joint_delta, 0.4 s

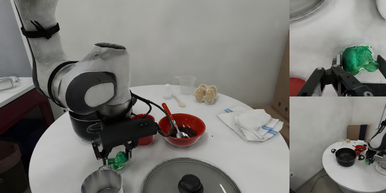R joints -17 35 7 -138 -1 172 -66, 451 -52 25, -2 8 -100, -82 56 6, 59. Camera 133 -361 429, 77 48 -42, 50 -86 -6

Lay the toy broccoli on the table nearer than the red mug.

R498507501499500519493460
